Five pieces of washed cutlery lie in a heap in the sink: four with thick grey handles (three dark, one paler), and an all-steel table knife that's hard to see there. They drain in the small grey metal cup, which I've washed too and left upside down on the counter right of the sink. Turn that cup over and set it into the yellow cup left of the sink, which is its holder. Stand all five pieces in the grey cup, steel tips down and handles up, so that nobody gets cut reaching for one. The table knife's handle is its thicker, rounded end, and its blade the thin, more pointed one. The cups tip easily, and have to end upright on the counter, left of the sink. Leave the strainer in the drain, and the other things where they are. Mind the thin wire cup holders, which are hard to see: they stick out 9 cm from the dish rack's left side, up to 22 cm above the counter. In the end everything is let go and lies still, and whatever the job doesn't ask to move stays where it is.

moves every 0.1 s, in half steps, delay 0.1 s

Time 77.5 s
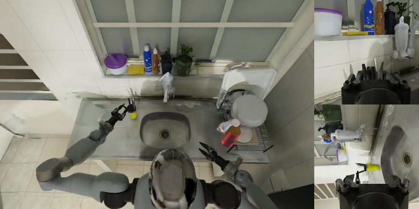C557 R560775348432516571511599487085e631720217 L440773425554504584584503446040e368719290

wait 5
L491496489
L484490475
L466478448
L459470425
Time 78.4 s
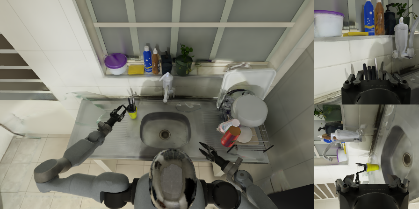C557 R560775348432516571511599487085e631720217 L436771419553504584584504447040e367713285

L450468413
L454466411
L456470419
L463474428
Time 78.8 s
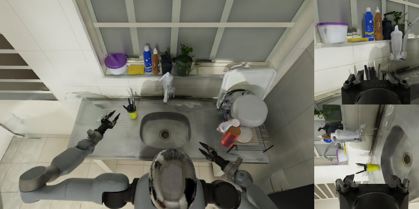C557 R560775348432516571511599487085e631720217 L425764402553504585584504447040e366699275

L477484451
L486490469
L495494484
L498498496
